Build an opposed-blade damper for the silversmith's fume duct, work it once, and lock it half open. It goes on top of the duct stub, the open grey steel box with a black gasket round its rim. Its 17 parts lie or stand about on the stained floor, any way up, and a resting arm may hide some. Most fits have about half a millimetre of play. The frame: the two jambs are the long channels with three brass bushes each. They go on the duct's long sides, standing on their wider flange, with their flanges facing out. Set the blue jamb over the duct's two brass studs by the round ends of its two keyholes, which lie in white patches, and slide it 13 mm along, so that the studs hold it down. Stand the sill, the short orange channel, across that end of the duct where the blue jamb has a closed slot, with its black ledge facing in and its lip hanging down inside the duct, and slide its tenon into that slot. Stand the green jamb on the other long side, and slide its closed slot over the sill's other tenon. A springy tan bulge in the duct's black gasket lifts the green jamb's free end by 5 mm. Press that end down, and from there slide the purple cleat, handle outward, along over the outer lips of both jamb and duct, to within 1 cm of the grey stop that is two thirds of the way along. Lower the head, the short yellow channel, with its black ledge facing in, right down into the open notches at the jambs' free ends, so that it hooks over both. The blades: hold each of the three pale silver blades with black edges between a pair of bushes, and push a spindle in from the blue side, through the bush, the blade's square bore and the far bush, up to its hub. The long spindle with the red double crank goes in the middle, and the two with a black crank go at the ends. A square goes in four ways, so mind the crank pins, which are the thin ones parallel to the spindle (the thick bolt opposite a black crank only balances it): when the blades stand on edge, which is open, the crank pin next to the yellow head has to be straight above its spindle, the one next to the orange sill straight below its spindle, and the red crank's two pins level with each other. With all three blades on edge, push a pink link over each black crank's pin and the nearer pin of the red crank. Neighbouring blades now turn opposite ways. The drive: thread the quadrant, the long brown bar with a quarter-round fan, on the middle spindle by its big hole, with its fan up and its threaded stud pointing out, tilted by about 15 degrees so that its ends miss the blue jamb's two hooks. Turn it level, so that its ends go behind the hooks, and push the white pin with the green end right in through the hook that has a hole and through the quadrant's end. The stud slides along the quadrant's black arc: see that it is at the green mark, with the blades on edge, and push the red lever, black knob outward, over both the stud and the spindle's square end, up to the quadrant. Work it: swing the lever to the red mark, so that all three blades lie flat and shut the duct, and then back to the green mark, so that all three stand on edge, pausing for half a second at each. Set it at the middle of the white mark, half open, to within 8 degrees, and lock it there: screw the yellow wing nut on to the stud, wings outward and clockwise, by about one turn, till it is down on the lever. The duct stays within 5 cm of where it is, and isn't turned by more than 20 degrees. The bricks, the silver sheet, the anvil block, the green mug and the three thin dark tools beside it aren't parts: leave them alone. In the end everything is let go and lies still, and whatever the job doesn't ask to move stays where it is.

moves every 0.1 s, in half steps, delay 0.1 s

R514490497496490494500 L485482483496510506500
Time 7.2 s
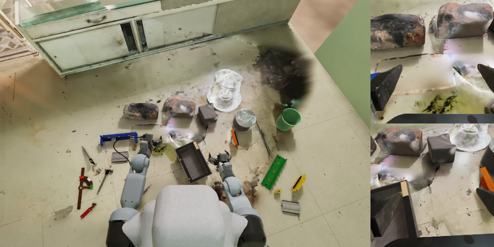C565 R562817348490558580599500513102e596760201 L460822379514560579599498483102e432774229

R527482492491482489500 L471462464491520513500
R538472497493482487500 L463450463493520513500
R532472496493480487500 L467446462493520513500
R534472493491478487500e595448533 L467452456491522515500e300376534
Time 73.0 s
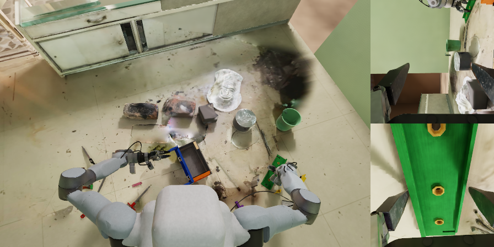C565 R676874324516596522421500561085e638732257 L491800337599501512499600501085e387727282

R500500498500500500471
R500500500500500500471
R500500500500500500478
R502500500500500500486
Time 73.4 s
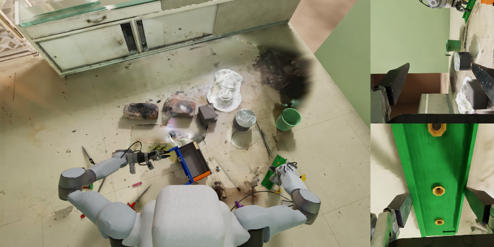C565 R676874324516596522421500561070e638731256 L491800337599501512499600501085e387726282

R500500500500500500486
R500500500500500500486
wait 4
R500490500
R500480500
R504458500
R506442502
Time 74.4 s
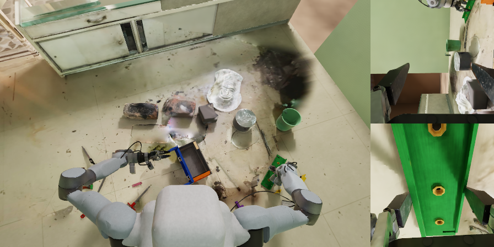C565 R675871323516596521421500561070e640728255 L491800337599501512499600501085e387726282

R504432506
R497430508
R497456508
R499482508
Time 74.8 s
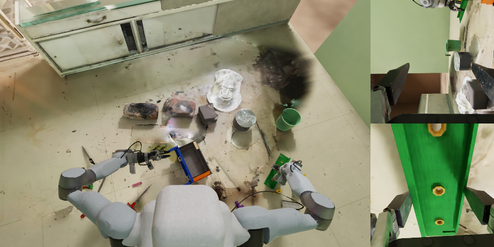C565 R676860323516596521421500561070e644720252 L491800337599501512499600501085e387726282

R496498504
R500496504
R502496504
R504496504
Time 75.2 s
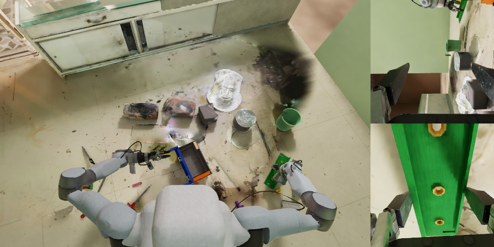C565 R675860323516596521421500561070e644719251 L491800337599501512499600501085e387726282

R504496504
R504498502
R504498502
hold
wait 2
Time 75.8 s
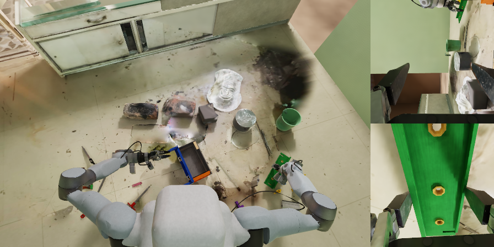C565 R676859324516596522421500561070e645716250 L491800337599501512499600501085e387726282

hold
R500456500
R498414500
R500392504
R488396505
R484398505
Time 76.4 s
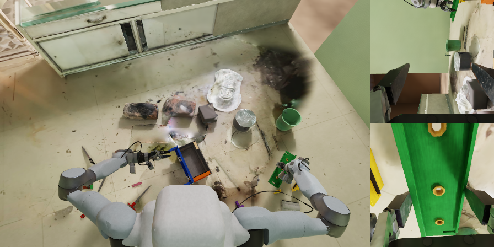C565 R677840323516596521421500562070e648704246 L491800337599501512499600501085e387726282

R490396503
R490438505
R490482503
R488506497
